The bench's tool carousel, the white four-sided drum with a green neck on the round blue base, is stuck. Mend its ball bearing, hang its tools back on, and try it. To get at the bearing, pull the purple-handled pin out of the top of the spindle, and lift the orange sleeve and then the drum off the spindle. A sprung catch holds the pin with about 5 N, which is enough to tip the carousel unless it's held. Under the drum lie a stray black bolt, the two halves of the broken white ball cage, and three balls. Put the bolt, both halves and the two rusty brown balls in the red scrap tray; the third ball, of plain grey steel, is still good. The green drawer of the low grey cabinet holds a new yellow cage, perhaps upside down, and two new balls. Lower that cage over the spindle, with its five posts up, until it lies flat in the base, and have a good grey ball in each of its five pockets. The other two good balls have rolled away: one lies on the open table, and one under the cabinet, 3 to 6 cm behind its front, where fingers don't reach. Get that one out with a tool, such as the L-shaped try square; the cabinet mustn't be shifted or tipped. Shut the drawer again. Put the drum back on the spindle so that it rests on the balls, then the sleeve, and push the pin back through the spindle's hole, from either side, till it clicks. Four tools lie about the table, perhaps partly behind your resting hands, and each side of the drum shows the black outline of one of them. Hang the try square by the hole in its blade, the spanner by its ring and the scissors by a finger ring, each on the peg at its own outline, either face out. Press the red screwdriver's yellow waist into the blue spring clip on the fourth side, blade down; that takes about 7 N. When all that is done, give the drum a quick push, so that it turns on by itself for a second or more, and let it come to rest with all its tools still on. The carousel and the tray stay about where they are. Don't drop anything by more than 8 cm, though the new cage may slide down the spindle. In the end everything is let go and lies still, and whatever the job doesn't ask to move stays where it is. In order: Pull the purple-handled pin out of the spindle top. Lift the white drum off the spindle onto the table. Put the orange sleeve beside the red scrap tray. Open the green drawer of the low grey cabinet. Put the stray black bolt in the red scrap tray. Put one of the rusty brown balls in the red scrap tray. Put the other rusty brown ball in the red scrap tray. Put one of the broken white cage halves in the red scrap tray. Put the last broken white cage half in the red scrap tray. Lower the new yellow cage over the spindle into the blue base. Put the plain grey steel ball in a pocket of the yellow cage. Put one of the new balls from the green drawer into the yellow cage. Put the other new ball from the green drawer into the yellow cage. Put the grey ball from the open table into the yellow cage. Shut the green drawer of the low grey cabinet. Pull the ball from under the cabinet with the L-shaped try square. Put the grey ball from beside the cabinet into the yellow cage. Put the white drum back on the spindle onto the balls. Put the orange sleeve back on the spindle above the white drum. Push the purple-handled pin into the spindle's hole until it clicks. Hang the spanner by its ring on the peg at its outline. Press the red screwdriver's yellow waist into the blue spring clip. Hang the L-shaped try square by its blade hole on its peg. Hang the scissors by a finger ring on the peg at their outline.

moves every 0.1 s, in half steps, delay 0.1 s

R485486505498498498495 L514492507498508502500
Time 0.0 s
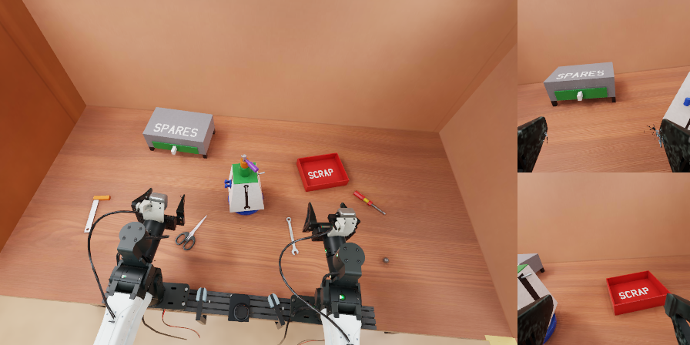C557 R547681346493503600599512506094 L433686355512510599598512487093

R471472510495494497495 L528484515497516505500
R437452522479482490480 L549484528490532510490
R414422530472474483482 L567474537488548513490
R392412539462460475466 L584470541487570515485
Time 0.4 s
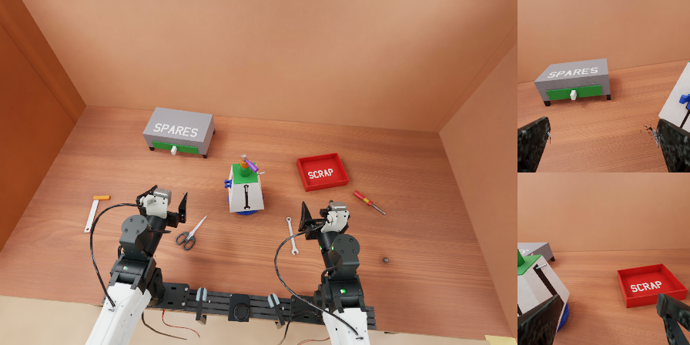C557 R536679348480518596598510518072 L438686360521517596596514476084

R384416543457450470473 L597472543485588515489
R377416547458442466480 L608472536488604509483
R365416547462434467492 L615468529492612502488
R365430549473436471500 L619462520498614490492
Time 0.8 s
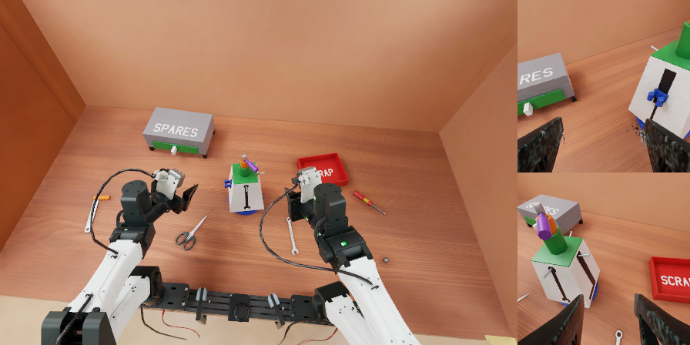C557 R520672354465550579592504538041 L449687368551533579581511443064

R372446550481442477500 L618458516503614483500
R405476543491460486500 L620458515506608472500
R434490537501474496500 L622456517511602465500
R463492520504486501500 L609464501509578467500
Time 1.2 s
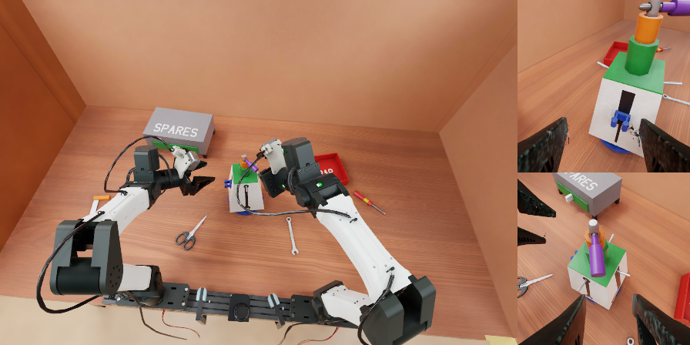C557 R503669362456568559580500560039 L466687376586533540543498410059

R476482511507492503500 L586470492511554473500
R481474506507494505500 L550472487508530482500
R483472508507494505500 L527478490501518487500
R485472507507494505500 L511482496498510492500
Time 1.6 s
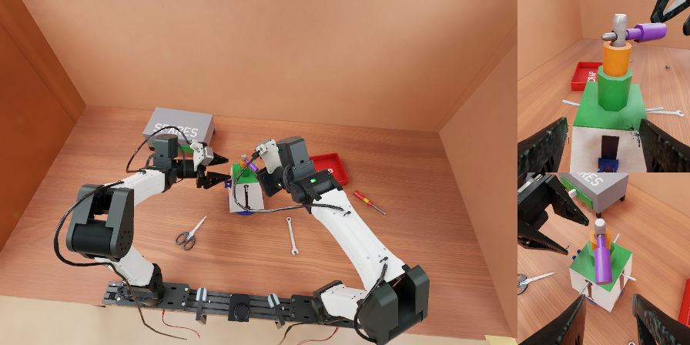C557 R501671363455569557578500562039 L478685376596522518518499402059

R485472507507494505500 L510486498501508494500
R487480505505496503500 L508486498501508494500
R490490502 L508488498501508494500
R496498501 L506490499499506496500
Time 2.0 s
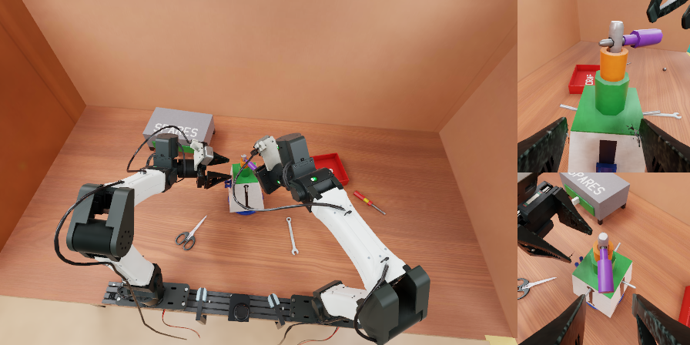C557 R499668364453567558577499564039 L479684376596521516517499401059

L504492499
L502494500
hold
hold
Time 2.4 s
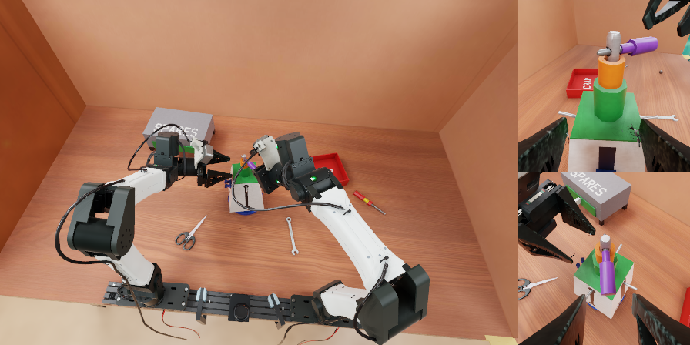C557 R499667364452566557577499564039 L480683376597519514514499401059

hold
hold
R490508508500496500500 L515518493497498503500
R481516516500490500500 L532534485491496504500
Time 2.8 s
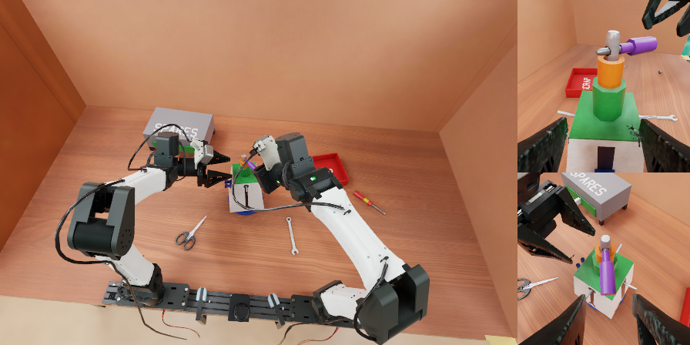C557 R499667364452566558577499564039 L480683375597519514514499401059

R476524520500490500500 L547534490491496504500
R475526518498490500500 L549532498487494505500
R483522514 L539518510493492504500
R486520509 L530506516496492501500
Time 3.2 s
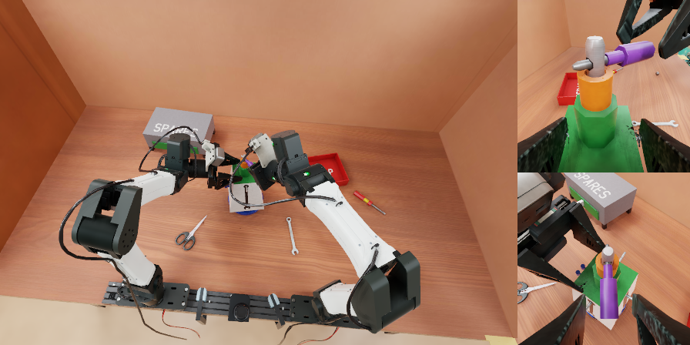C557 R495671368449566555574500568039 L490684374598518510510500401059

R491510504 L514504517497492503500
R494506499 L505506515497492503500
R496502499 L499504515498492502500
L498504511500492502500
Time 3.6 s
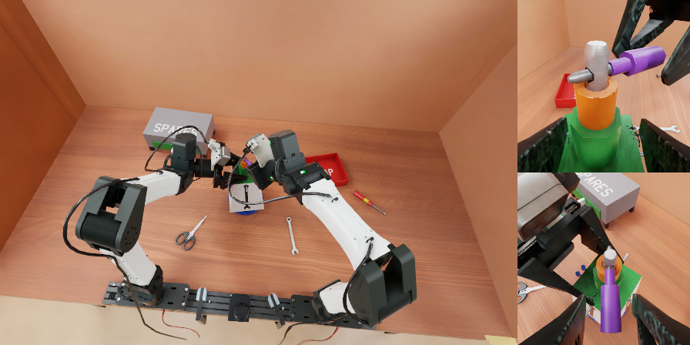C557 R494672369449566555573500568039 L492684374598518511511498401059

L498504511500492502500
L498504511502494502500
L497504507
L499504504
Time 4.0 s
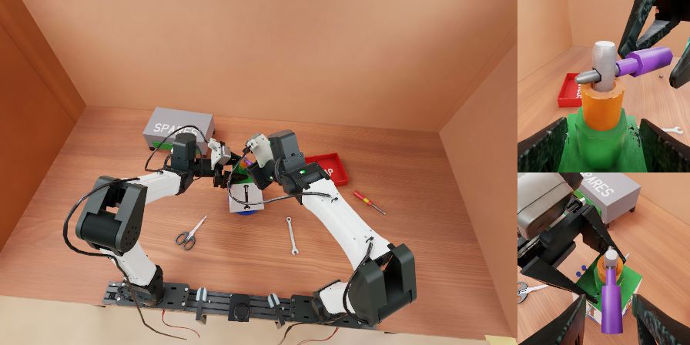C557 R494672369449566555573500568039 L492684375597519512513499401059

L498504502
L498504500
L498504498
L500504498
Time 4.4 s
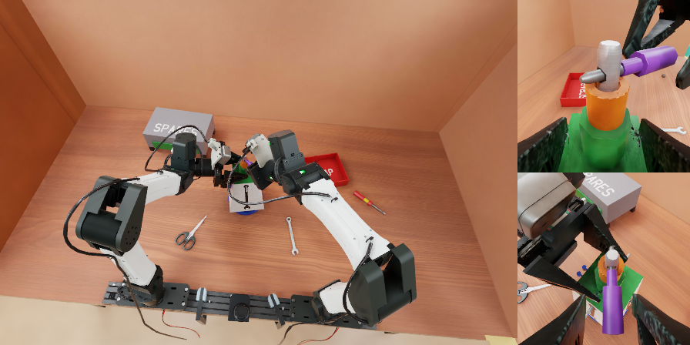C557 R494672369449566554573500569039 L492684376597519514514499401059

L500504498
L500504498
L500504498
L499502496
L499502496
L498502498
L500502498
L500502498
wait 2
R500500500502500500461 L500500498500500500463
R500500500502500500461 L500500498498500500463
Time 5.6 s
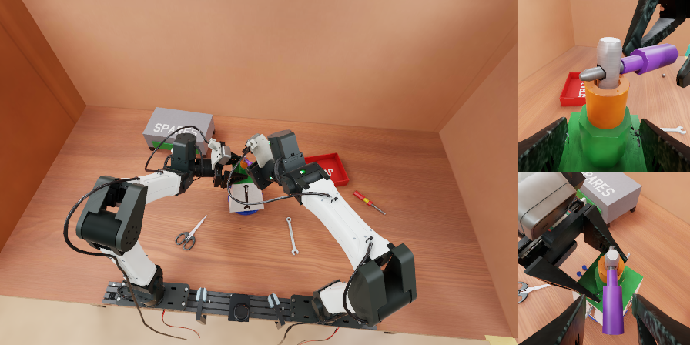C557 R494672369449566555573500569027 L492684376597519514514499401049

R502502500500500500486 L500500498500500500484
R499502496500500500486 L498498500500500500489
R499502496500500500486 L498500500500500500489
R499502496 L500500500500500500489
R511506483
R522508471498498498490
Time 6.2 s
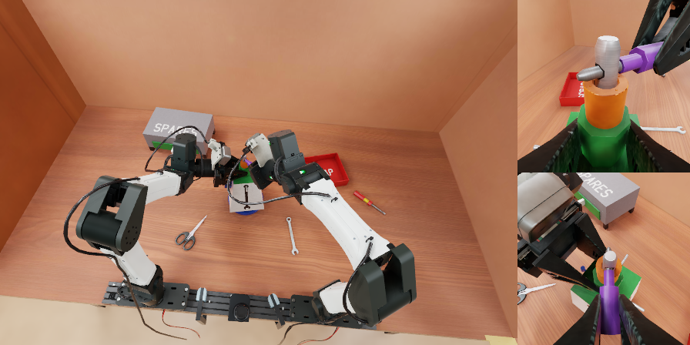C557 R494672369449566555573499568014 L492684376597519513514499401034

R532508460
R539506453
R535504454496498501490
R529502461
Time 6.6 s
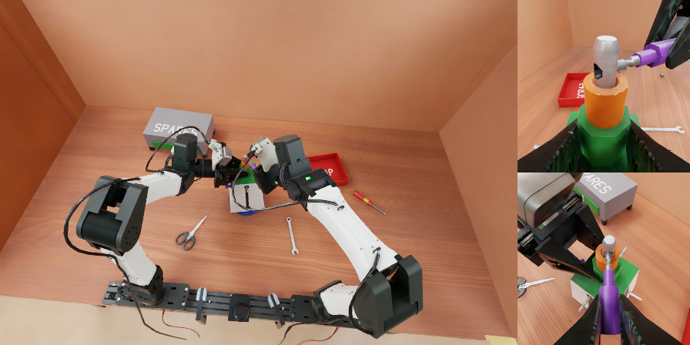C557 R497672365449566556573498568014 L492684375597519513513500401034

R522506477
R520510488
R517512492
R517514494
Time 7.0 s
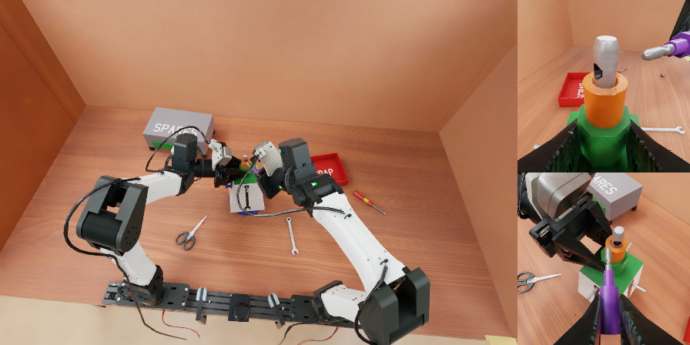C557 R498671362447565555571499570014 L492684375597519513513499401034

R517514494497504497490
R517512494497504497490
R513508495
R510502500
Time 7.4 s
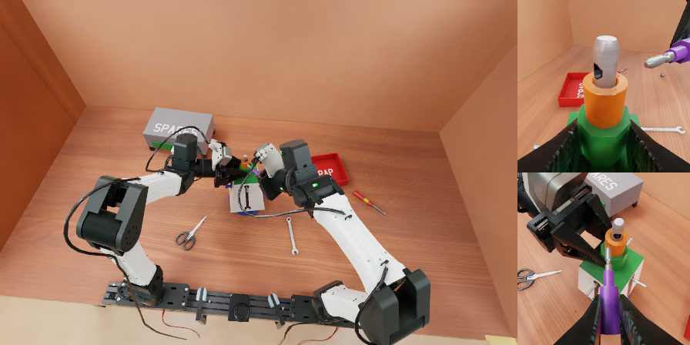C557 R499672361448566554572500570014 L492684375597519513513499401034

R506502501
R504504501
hold
hold
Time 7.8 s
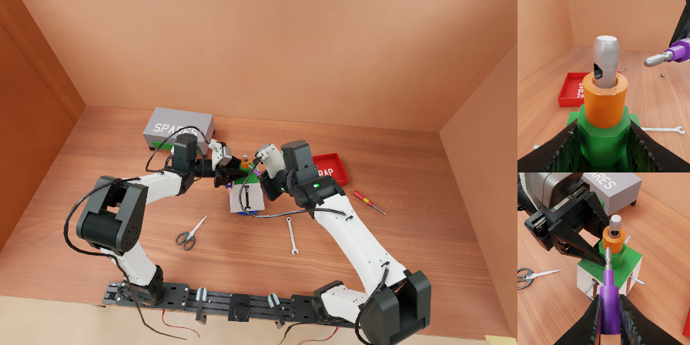C557 R500672361448566554572500569014 L492684375597519513513499401034

hold
hold
R526510498500506500490
R551520497498512498490
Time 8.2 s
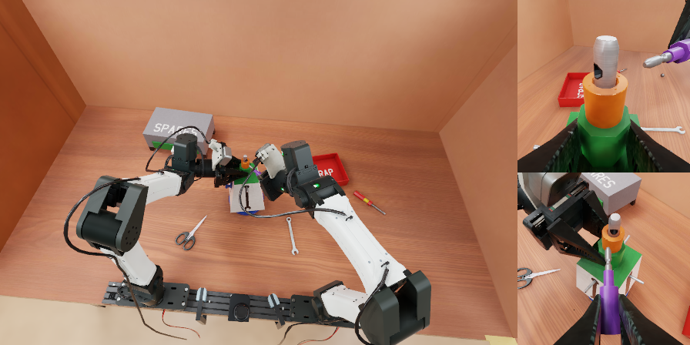C557 R501673361449566554572499569014 L492684375597519513513499401034

R571560499496524499490
R578594502493534497490
R580626499489544496490
R580636499485552497490
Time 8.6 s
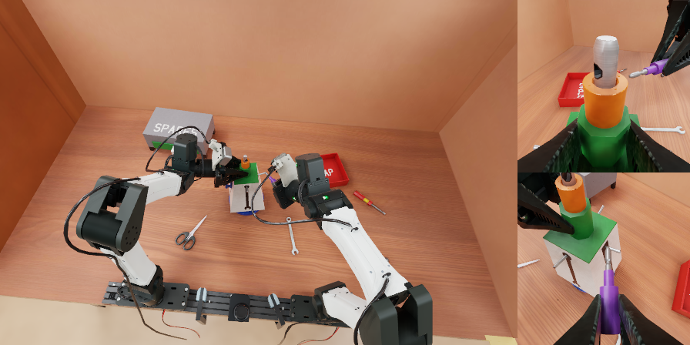C557 R513684361458568560581499558014 L492684375597519513513499401034

R583642497483558496490
R589648495481560496490
R592646493483558496490
R596642488483554497490
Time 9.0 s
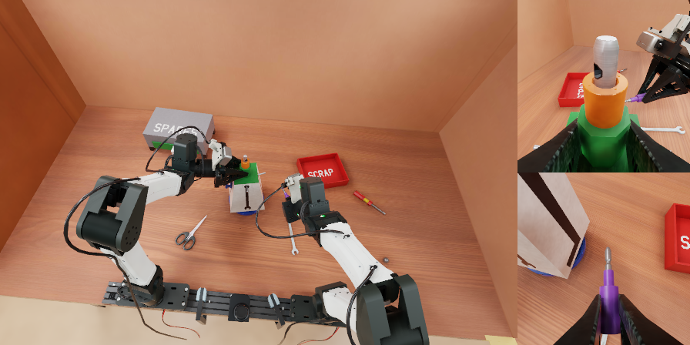C557 R526708360476573564594499535014 L492684375597519513513499401034

R574618490487542499490
R553602491490530500490
R527576494494516501490
R513560493496510501490
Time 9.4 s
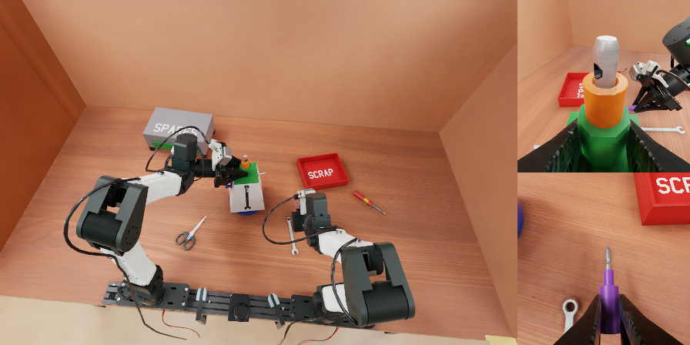C557 R537727359491576564599499516014 L492684375597519513513499401034

R503534497497506503490
R501520496497504503490
R500508500
R500508500
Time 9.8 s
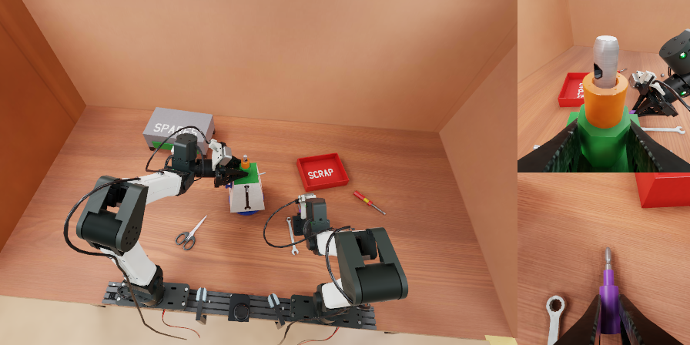C557 R538731358492577564599499514014 L492684375597519513513499401034

R500508500
R498508500
R500506500
hold
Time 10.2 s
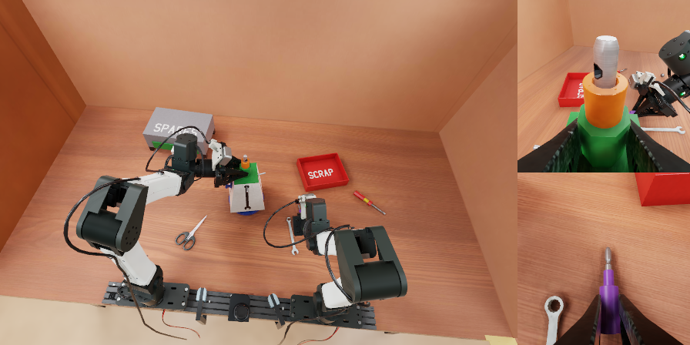C557 R538732358492577564599499514014 L492684375597519513513499401034

hold
hold
hold
R498500502500500500520
